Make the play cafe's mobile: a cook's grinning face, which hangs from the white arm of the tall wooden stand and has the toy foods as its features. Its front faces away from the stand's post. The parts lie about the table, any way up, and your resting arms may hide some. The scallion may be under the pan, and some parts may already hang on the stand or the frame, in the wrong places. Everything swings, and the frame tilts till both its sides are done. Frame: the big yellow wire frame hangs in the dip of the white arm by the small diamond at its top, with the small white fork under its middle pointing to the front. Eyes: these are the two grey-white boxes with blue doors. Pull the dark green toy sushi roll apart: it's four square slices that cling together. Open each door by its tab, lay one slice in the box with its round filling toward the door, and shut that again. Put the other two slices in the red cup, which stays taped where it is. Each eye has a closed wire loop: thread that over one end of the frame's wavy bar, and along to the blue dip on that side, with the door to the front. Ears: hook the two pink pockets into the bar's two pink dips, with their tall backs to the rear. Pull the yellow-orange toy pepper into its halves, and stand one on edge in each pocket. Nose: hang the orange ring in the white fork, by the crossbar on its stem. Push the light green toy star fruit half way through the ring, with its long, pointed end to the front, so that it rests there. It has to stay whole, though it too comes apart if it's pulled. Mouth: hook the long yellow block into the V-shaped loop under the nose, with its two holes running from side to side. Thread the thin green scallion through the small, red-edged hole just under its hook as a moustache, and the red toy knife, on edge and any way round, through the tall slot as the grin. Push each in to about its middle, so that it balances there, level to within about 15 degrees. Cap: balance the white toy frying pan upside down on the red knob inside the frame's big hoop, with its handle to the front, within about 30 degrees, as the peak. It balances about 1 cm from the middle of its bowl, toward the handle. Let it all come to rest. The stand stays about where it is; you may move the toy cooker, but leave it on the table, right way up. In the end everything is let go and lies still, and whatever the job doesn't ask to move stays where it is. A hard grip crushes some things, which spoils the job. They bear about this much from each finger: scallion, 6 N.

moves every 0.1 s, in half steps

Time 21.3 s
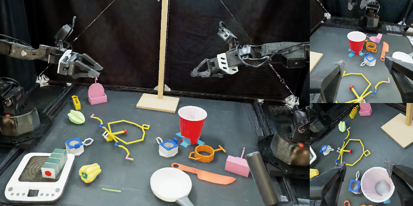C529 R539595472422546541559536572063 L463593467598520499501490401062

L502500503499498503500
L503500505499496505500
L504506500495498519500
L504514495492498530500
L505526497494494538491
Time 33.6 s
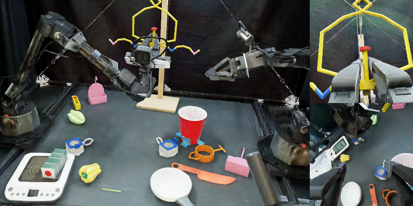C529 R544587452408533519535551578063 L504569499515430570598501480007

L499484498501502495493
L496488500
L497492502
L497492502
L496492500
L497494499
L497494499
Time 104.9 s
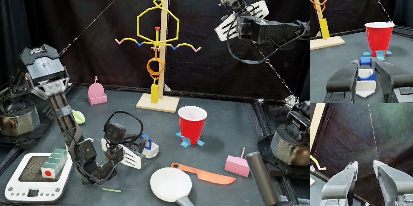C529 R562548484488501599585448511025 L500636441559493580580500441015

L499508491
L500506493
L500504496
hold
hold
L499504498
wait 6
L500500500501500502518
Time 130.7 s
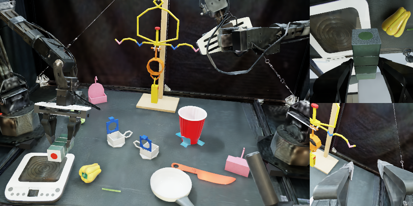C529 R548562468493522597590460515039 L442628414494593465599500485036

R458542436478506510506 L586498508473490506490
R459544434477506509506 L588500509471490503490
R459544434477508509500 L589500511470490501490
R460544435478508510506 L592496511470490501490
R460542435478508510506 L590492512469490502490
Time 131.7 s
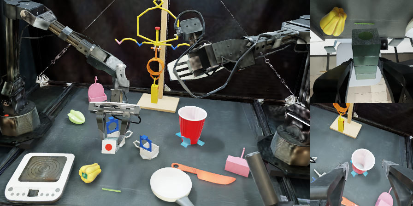C529 R530583441498550586597479515055 L477627418497570429600500496036

R463536432476506510506 L589478513468492500490
R463536432477506511500 L588478516468492497490
R463536429477506511500 L586478517468492497490
R462534427477506511500 L585476515468492497490
R462532427474506511500 L583476516468492497490
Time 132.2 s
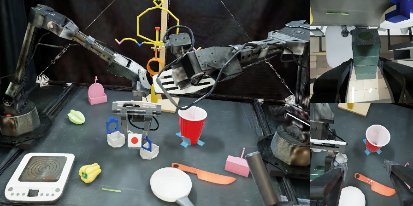C529 R521592427498564577599488512060 L494626421500553415600501501036

R464530426474508511500 L579476517471494498490
R465528428475508512500 L570476517475494496490
R469524435477506511500 L559476514479496496490
R481514451483504507500 L544478512484496496490
R482512462483504507500 L534480506486498496490
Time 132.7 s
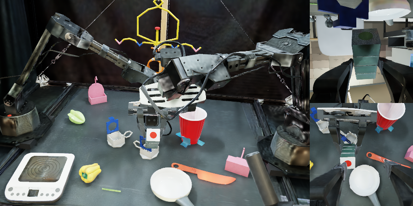C529 R514599415498574567600496507060 L506624423502541409600502503036

R482510469484504509500 L528484505487498498490
R483510471484504509500 L527482503489498497490
R483508480486504508500 L523484503489498497490
R489504485490504506500 L519482505492498498490
R495502491493502504500 L515482505494498497490
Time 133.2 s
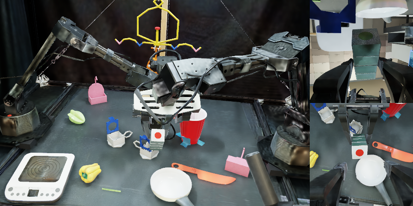C529 R511603410497579561600501504060 L508625422501536407600503502036

R495502496495500503500 L513480506495496496490
R496504498495500503500 L511480507496496498490
R497506499 L509482508
R501510502 L509482508
R504508502497500499500 L508484507
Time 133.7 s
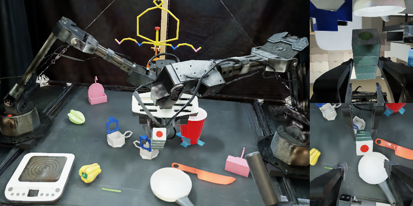C529 R510606409495580559600503505060 L509624423503535406600503504036

R505504504 L505486504
R505498504 L503488501
R505496504 L500492500
R505496504 L500494500
R505496504 L500494500
R504494502 L500494500
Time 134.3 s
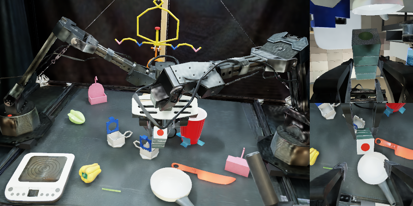C529 R510607410496581559600502505060 L510623423503534406600502504036

R503492501 L500494500
R504492502
R503492501
R501490502
R500492500
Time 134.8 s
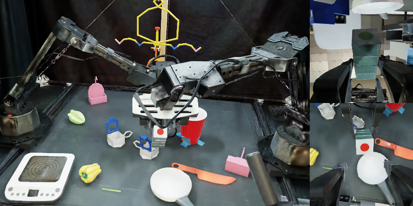C529 R510606410496581559600502505060 L510622423503534406600502504036

R500494500
hold
hold
R501508513492502502500
R501520525488502503500
R499532535487502501500
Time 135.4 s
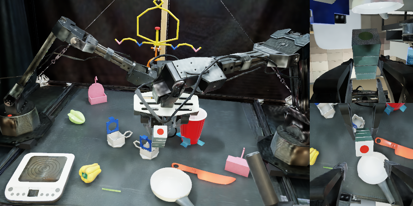C529 R510608412495583555600503504060 L510622423503534406600502504036

R497538532490502499500
R499534519495500499500
R501528513
R501526509
R501524509
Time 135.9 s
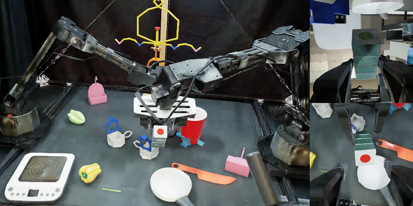C529 R510613416495585552600503504060 L510622423503534406600502504036

R501524509
R501516506
R501516506
R501516509
R499518510
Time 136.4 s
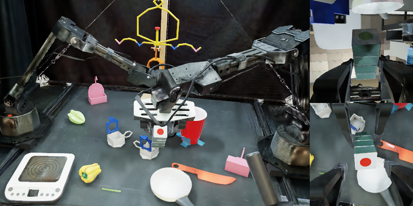C529 R510616418495585552600503504060 L510622423503534406600502504036

R500516507
R500512504
R501508502
R502506499
R501506502
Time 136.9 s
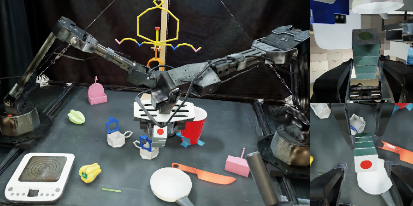C529 R510617418495585552600503504060 L510622423503534406600502504036

R502506499
R500504500
hold
hold
R500502500501500497460
R500502500501500497460
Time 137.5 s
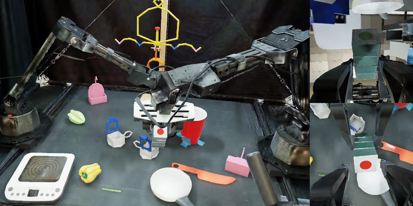C529 R510617419496585552600503504042 L510622423503534406600502504036

R500502500501500497460
R499502498500500500465
R499502498500500500465
R499502498500500500465
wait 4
R498494492
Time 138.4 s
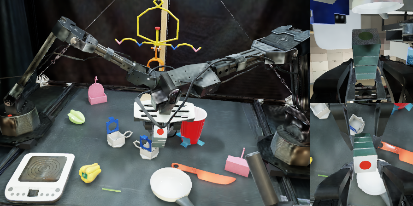C529 R510617419496585552600503504036 L510622423503534406600502504036

R498486480498498501490
R499478478
R500472472
R502468476499498503490 L502506503
R504464479 L500508504
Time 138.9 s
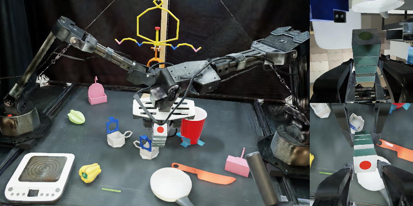C529 R510614416497585552600502503036 L510622423503534406600501504036

R502476487 L501504502
R500484493 L501504502
R500490496
R500492496
R500492496
R500492496
R500492496
R500492496
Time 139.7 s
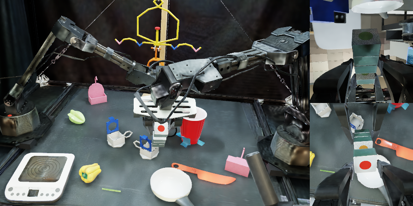C529 R510612415497585552600502503036 L510622423503534406600501504036

R500492500
R498492501
R500494500
R500494500
hold
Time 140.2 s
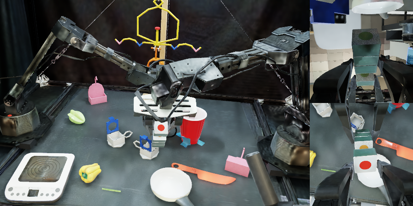C529 R510611415496585552600503504036 L510622424503534406600502504036

hold
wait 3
L471498503503502498490
L441496506506506499490
L421482500509508495490
L417470493508508491490
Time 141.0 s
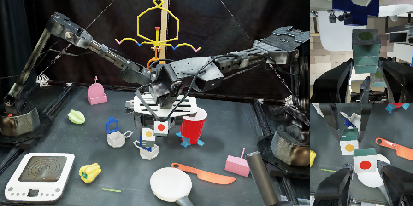C529 R510611415496585552600503504036 L501622424500537407600501501036

L416468486509508488490
L417468484508508486490
L416466482506508487490
L418466483506508487490
L418466483504510486490
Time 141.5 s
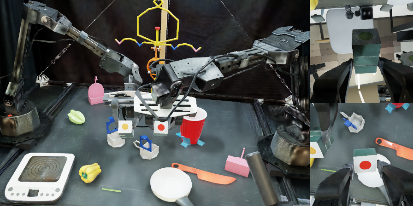C529 R510611415496585552600503504036 L484615423500541409600492497036

L417466484504510486490
L419470484505510488490
R498502508496506498490 L418472483505510488490
R493504516492514498490 L416472482504510486490
R491506521489516497490 L418474483502510487490
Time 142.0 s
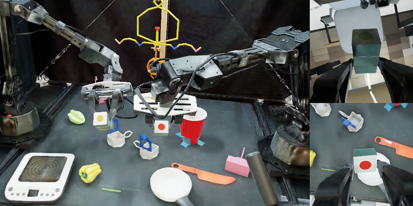C529 R510611415497587550600502501036 L468608421500543410598482491036

R485514550484520500490 L417476484505510488490
R482522568479522500490 L415480485505508488490
R482522573479522500490 L422484485505508488490
R490528578479524500490 L432488486504506491490
R495538575481524499490 L437490488505504493490
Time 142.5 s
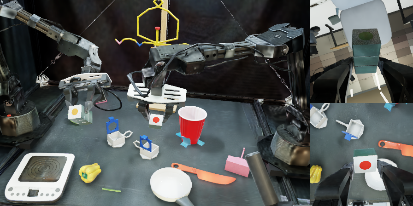C529 R507614428503593537599503485036 L453602419500546411595473486036

R498538568484524500490 L442494487503504494490
R503550565485524497490 L455496489502502496490
R505560560484524496490 L465500492502500499490
R507568556484526493490 L474500494502498499490
R504570551480530498490 L484504496
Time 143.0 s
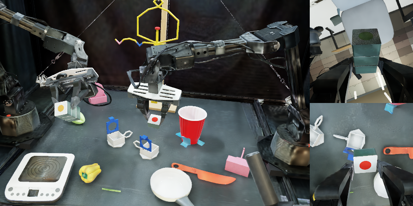C529 R507622441508597525595501468036 L446600418503547412594468487036

R502574543477532500490 L491508496
R503558529481522499490 L494510497
R499548519480522502490 L494510497
R493544511479524508490 L494510497
R492548509479524508490 L495510496
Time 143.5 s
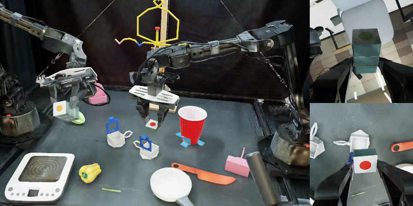C529 R505630446504599509588501453036 L445600418504547412594468487036

R495548512484520505490 L495508496
R500546507487516501490 L496506498
R500542504490512499490 L499504498
R499540503492510498490
R500542500495508499490
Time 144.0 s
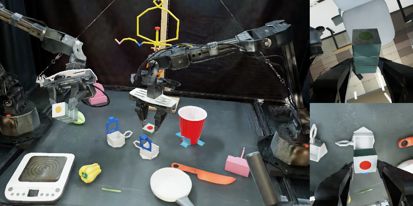C529 R503634446500600502584501446036 L444601417503547412594469486036

R503542501496506498490
R503542501496506498490
R502540499495504496490
R504536500495504496490
R506530503497504495490
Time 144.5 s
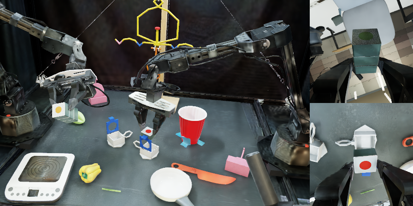C529 R502637446498600501583502445036 L444601417502547412594469486036

R509528504497504495490
R509526504497504495490
R507526505499504494490
R507524505499504494490
R506520503499502494490
